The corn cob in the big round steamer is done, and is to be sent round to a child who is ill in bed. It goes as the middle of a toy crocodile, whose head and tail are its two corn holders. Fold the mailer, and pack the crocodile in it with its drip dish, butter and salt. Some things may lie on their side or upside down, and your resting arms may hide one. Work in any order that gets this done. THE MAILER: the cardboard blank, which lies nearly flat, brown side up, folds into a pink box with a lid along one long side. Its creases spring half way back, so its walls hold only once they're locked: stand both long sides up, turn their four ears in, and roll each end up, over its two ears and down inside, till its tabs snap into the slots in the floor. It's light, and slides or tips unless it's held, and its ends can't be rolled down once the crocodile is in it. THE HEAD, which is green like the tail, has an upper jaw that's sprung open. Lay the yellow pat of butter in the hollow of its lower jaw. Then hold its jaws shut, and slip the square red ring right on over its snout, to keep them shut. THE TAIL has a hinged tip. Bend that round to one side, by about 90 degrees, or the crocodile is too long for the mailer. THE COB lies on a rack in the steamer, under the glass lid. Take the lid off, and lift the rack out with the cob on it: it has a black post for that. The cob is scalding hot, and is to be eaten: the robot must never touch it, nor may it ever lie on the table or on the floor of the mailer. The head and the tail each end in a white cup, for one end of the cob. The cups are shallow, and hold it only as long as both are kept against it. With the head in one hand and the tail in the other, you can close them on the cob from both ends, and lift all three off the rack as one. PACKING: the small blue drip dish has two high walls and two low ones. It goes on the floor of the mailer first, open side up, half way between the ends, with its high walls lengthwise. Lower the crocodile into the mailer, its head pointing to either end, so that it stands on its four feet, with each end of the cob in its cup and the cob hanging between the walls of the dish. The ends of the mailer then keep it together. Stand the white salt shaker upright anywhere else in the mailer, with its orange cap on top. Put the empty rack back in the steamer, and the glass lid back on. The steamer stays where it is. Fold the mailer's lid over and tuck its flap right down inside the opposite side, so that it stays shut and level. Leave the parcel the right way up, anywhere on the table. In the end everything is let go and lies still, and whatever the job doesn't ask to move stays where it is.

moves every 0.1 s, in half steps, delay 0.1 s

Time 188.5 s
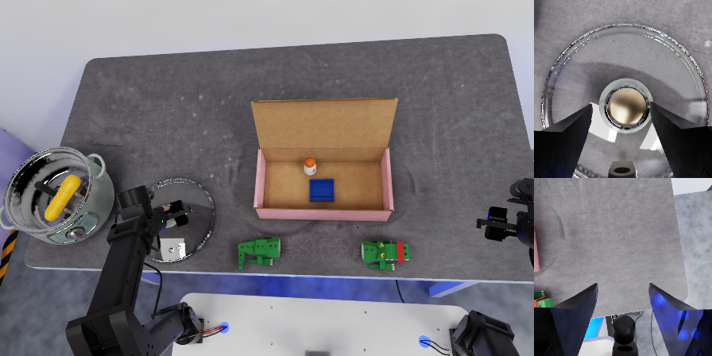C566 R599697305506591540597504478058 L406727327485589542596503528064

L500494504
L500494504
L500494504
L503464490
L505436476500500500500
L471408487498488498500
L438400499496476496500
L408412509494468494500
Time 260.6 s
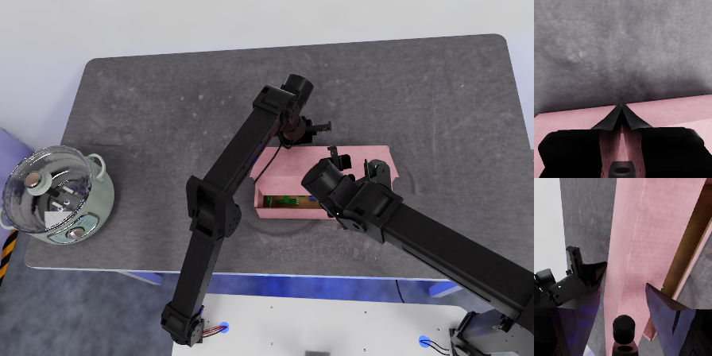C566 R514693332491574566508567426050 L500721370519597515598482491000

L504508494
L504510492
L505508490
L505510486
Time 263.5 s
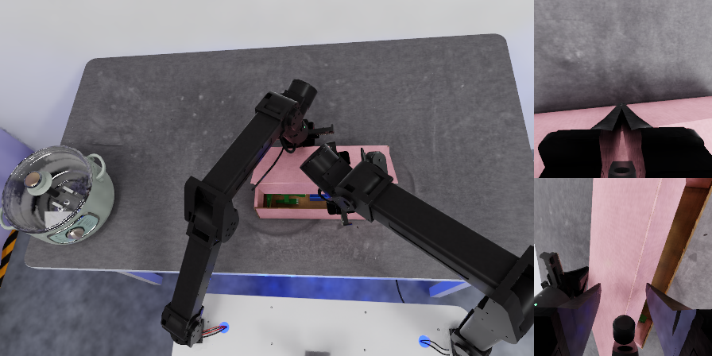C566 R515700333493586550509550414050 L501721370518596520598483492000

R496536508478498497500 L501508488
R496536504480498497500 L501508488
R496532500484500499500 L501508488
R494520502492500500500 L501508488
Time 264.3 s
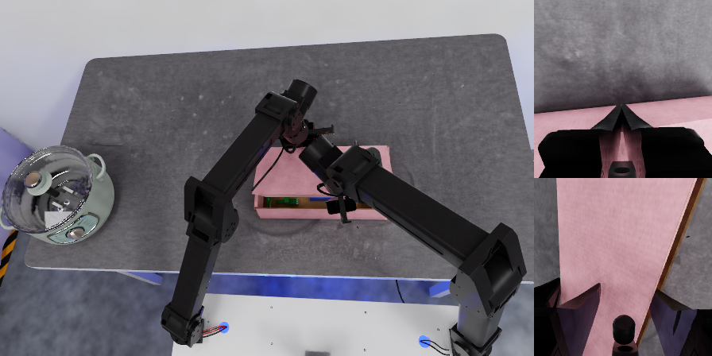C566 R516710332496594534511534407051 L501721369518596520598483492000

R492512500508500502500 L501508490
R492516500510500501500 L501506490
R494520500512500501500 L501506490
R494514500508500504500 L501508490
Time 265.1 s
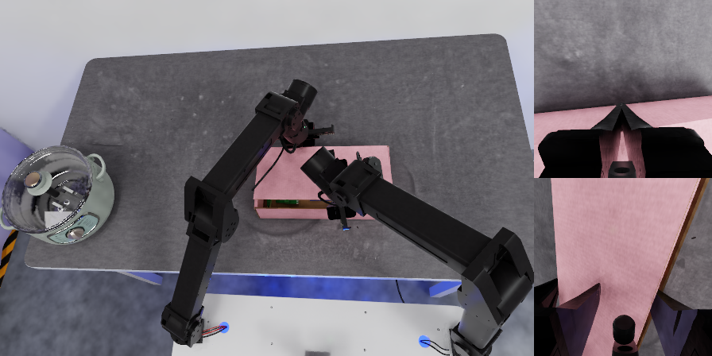C566 R516713332495591540510541409051 L501721369518596519598483492000

R494504500 L501506490
R494506500 L501506490
R494504500 L501506490
R494504500 L501508490
R494506500 L501506490
R494504500 L501506490
R494504500 L501506490
R494504500 L501506490
R494504500 L501506490
R497498484492498498500 L501506490
R502490468484498499500 L501506490
R506488458480498499500 L500476496
R504488452478498499500 L496446504
R504488452478498501500 L491426516
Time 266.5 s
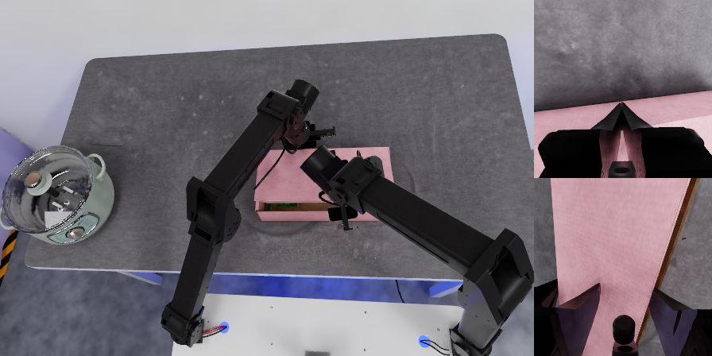C566 R517711329497593536510536407052 L502720366518597514598483491000

R500504460484498501500 L462434510514498501500
R494518470490498503500 L433456491516498505500
R491524474492496502500 L438458501522498503500
R491526474492496502500 L438460509528498503500
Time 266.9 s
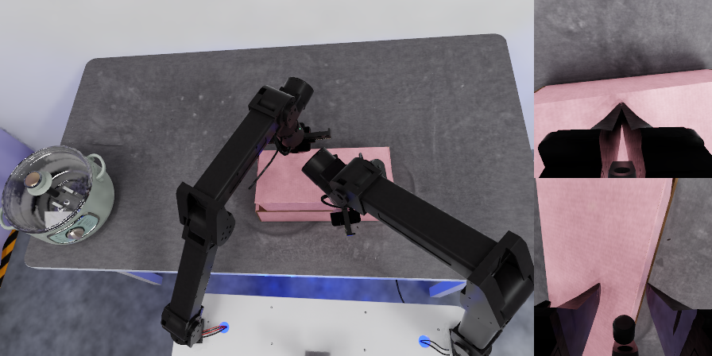C566 R518712326498595531510532406051 L497713359517598509598484490000

R491526476492496504500 L434470499526500505500
R491526476492498504500 L430470496526500505500
R491516478492498504500 L451470515524498503500
R489516479492498504500 L451470513524498503500
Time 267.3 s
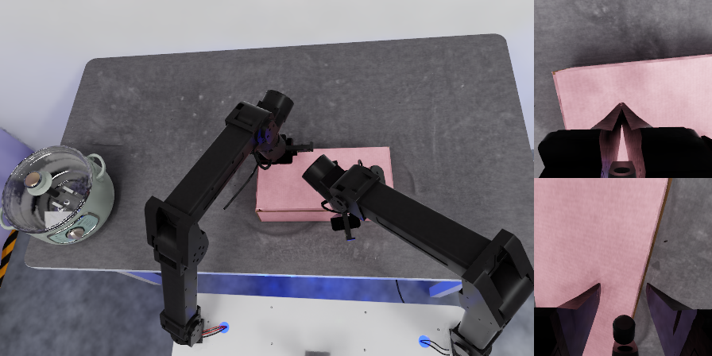C566 R518717325498595531510531406051 L487710352516598514598486488000

R489520479492496504500 L440474499522498505500
R489526477492496504500 L429468492524500505500
R489518479492496504500 L448470511524498503500
R491514478490496503500 L448472509524498505500
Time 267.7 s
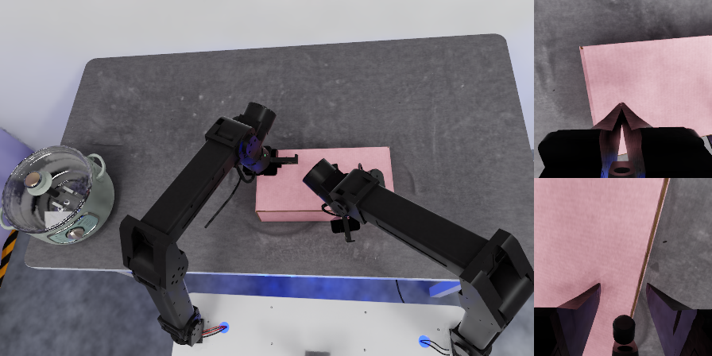C566 R518719324498595532510532406051 L478708345515598517598488486000

R491514478490496503500 L440474497524500505500
R491514478490496503500 L432470494524500507500
R491514478490496503500 L448472509522498505500
R491514478488496503500 L456474510522498505500
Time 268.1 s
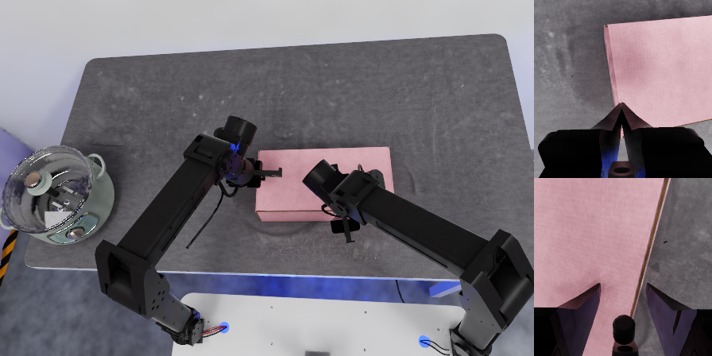C566 R518719324498594533510533406051 L469707338513597520598490484000

R491514478488496503500 L456476510520498505500
R491514478488496505500 L457474512520496505500
R491514476488496505500 L463476514520496505500
R491514478488496503500 L467476516520498503500
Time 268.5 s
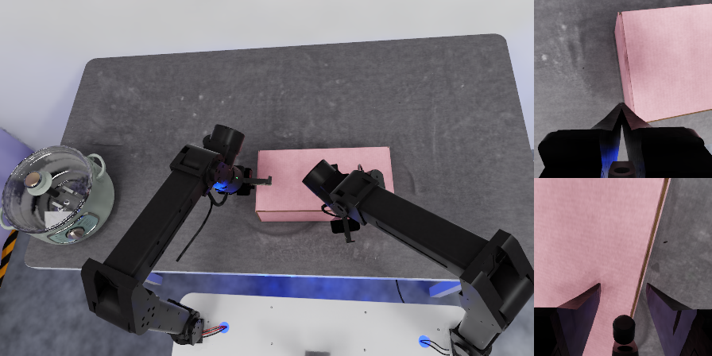C566 R518719324498594533510533406051 L463706334513597522598491483000

R491514478488496503500 L471476522520498503500
R491514478488496503500 L473478523518496503500
R491514478488498505500 L475478521518496503500
R491514478488498505500 L475478521518496503500
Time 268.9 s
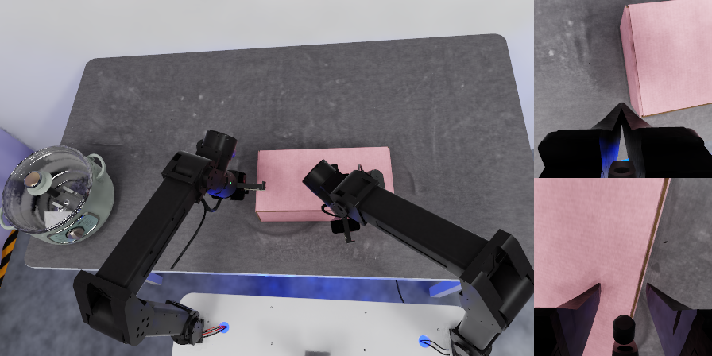C566 R518719324498594533510533406051 L460705332512597523598492482000

R491514478488496503500 L475478521518496503500
R491514478488496503500 L477480525518496503500
R491514478488496503500 L483478527518496503500
R491514476488496505500 L486478531518496503500
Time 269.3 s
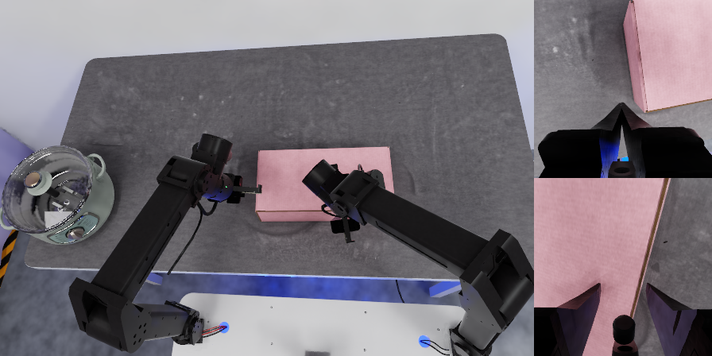C566 R518719324498595533510533406051 L458705331512596524598492482000

R491514476488496505500 L486480531516496503500
R491514478488496503500 L488480531516496503500
R491514478488496503500 L488480531516496503500
R491514478488496503500 L486478531518496503500
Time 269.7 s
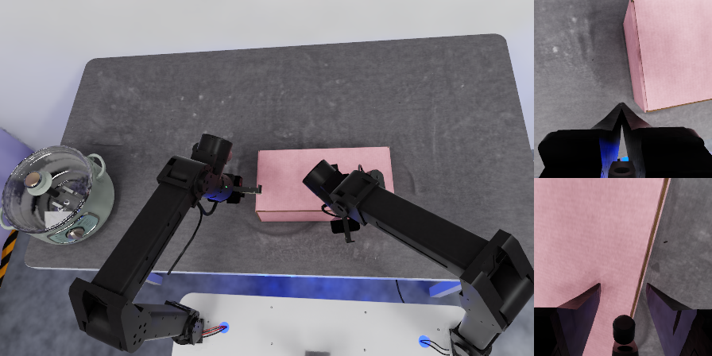C566 R518719324498594533510533406051 L458705331512596524598492482000

R491514478488496503500 L486478531518496503500
R491514476488496505500 L488478531518496503500
R491514476488496505500 L488478531518496503500
R491514478488496503500 L486478531518496503500
R491512478488496503500 L486478531518496503500
R491514478488496503500 L488478531516496503500
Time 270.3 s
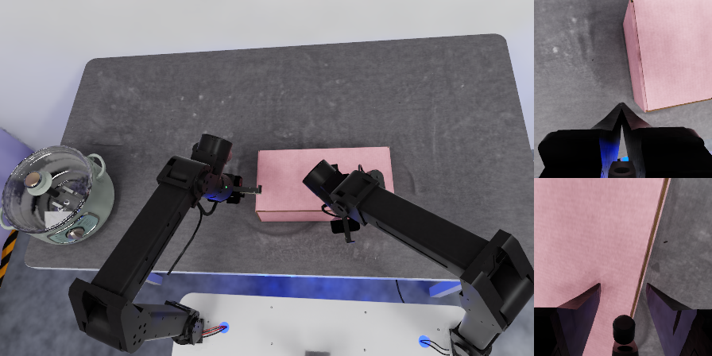C566 R518719324498594533510533406051 L458705331512596524598492481000

R491514478488496503500 L488480531516496503500
R491478478488494503510 L460476510520498503540
R493444476488490503510 L435470489522502505540
R540438468494452496505 L410466471524504507540
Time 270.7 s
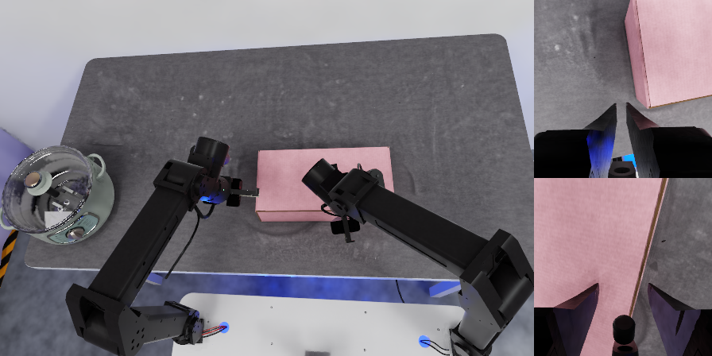C566 R518717324498595531511531405057 L455705328512596525598493481020

R588452457497416490500 L402466459524506509529
R620468452501396482500 L406468459524504509516
R622474452505390482500 L414472464523502511506
R620472452511392481500 L425474474521500511500
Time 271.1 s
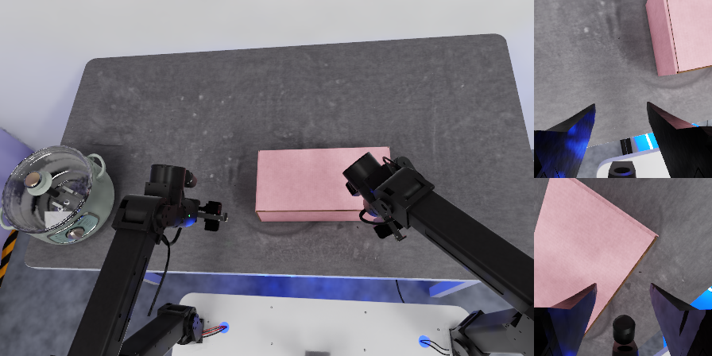C566 R537707319493595529554528421060 L440701317511594531597496478058

R620472454515396481500 L433474479521498511500
R616472456517404477500 L456478496518498509500
R612474458519410475500 L477482511514498507500
R598476461517422475500 L483484519514498507500
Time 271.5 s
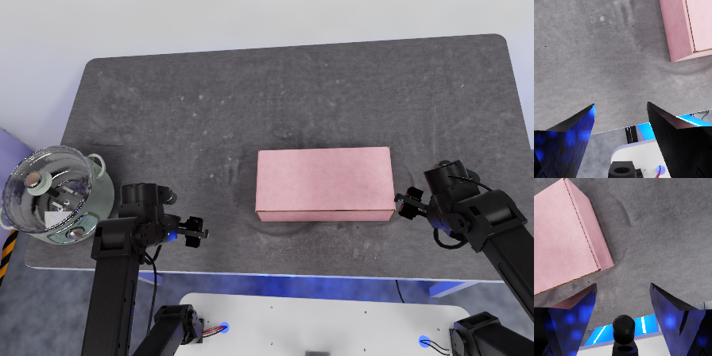C566 R566701312491594534594520471060 L432700310510593534597498477059

R584476466515432475500 L483482519514496507500
R565480475513446479500 L483482521514496507500
R551482479513454483500 L483482521514496507500
R517488489508470494500 L483482521516496507500
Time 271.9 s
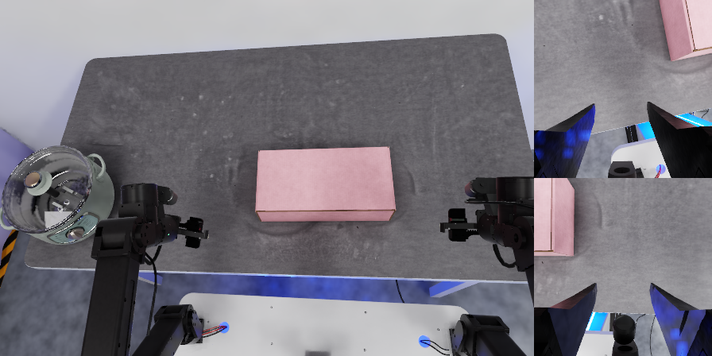C566 R582698307497592538600504498060 L432700310510594534597498477059

R492492498506480502500 L483482521516496507500
R480494503504488508500 L483480521516496507500
R480492503504492508500 L483480523514496507500
R482492505504494508500 L483480523514496507500
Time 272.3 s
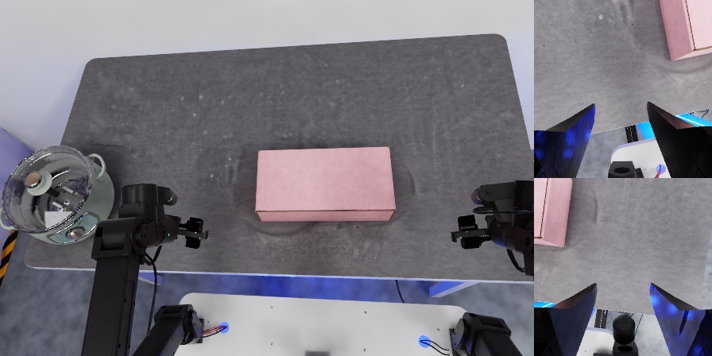C566 R585698306498592538600500507060 L432701310510594534597498477059

R482492505504494508500 L483480521516496507500
R482492503504494508500 L483478521516496507500
R482492503504494508500 L483480523516496507500
R482492503504494508500 L483480523516496507500
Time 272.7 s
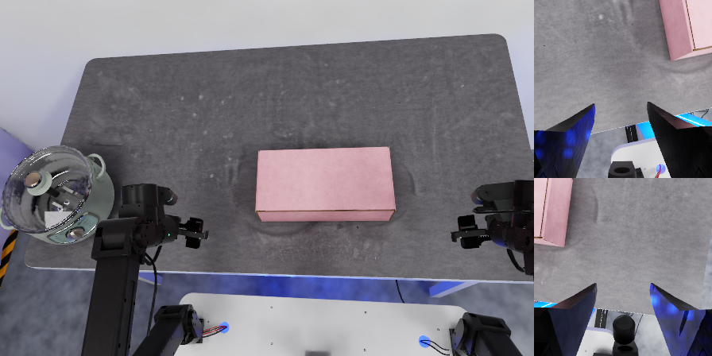C566 R585698306498592538600500507060 L432700310510594534597498477059

R482492505506494508500 L483480523516496507500
R482492505506494508500 L483480523516496507500
R482492505506494508500 L483480523516496507500
R482492505504494508500 L483480523516496507500
R482492505504494508500 L485486517510496505500
R486492503504496508500 L491490511506498504500
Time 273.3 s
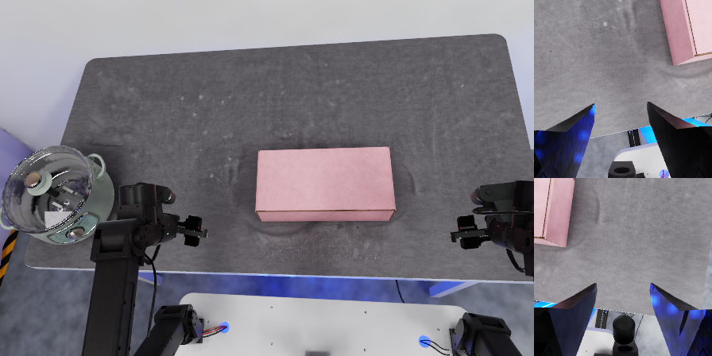C566 R584698306497592539600501507060 L431699312508592538597501478059

R486494503504496506500 L494494506
R486494503504496506500 L496494504
R488494503502496506500 L496494504
R488496503502496506500 L496496504
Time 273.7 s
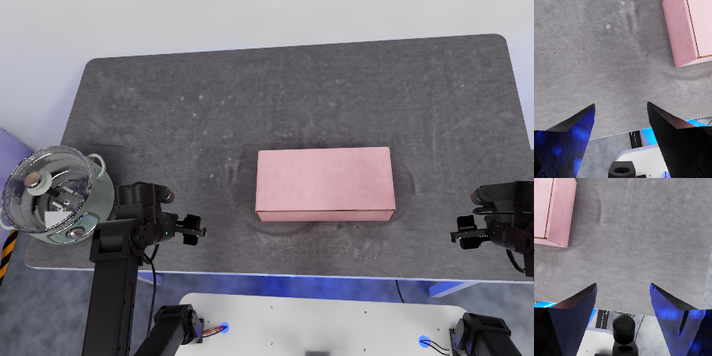C566 R584697306496592539600501508060 L430699312507592539597502478059

R488496503502496506500 L496496504
R488494503502496506500 L496494504
R488494503502496506500 L496496504
R488494503504496506500 L496496504
R488496503502498506500 L496496504
R488496503502498506500 L496496504
R488496503502496506500 L496496504
R488494503504496506500 L496496504
R488494503504496506500 L498496502
R488494503502498506500
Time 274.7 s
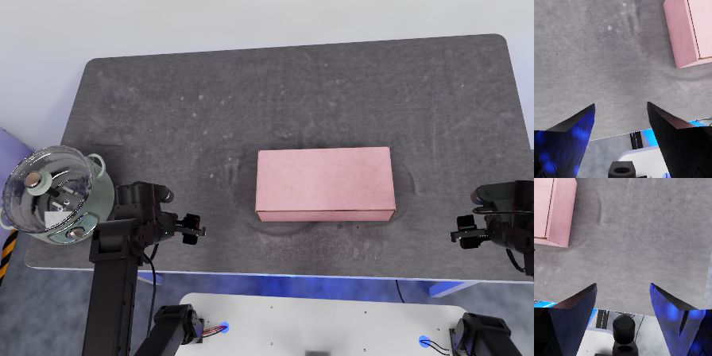C566 R584697306496592539600501508060 L430698313507592540598502478059

R488496503502498504500
R490496503502496504500
R490496503502498504500
R490494503504498506500
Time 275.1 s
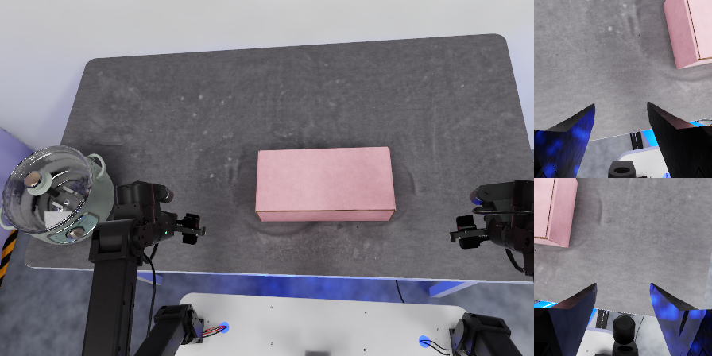C566 R584697306496592539600501508060 L430698313506591540598503478059

R490496503502498506500
R490496503502498506500
R490496503502496506500
R490494503504496504500
R488494503504496506500
R488494503502496506500
R488496503502496506500
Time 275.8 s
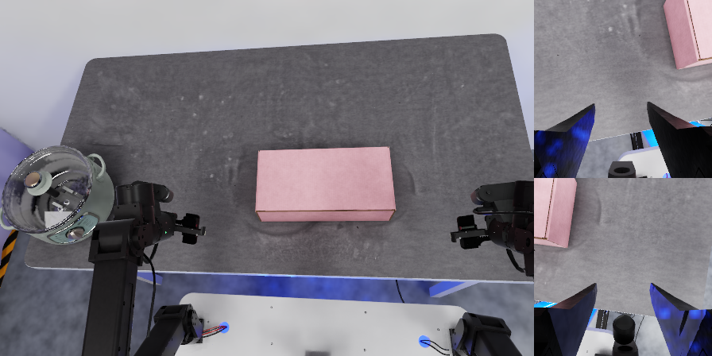C566 R584697306496592539600501508060 L430698313506591540598503478059

R488496503502498506500
R488496503502498506500
R488496503502496504500
R488494503504496504500
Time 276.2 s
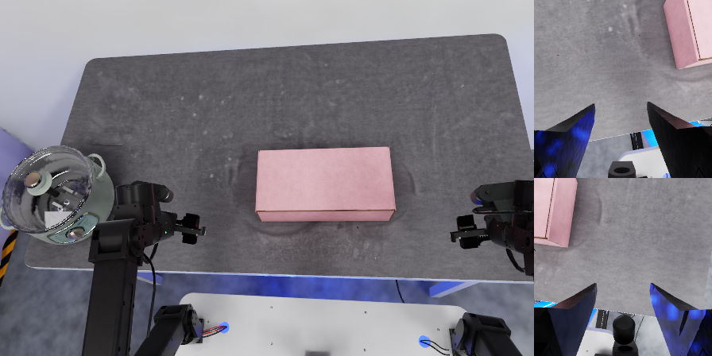C566 R584697306496592539600501508060 L430698313506591540598503478059

done
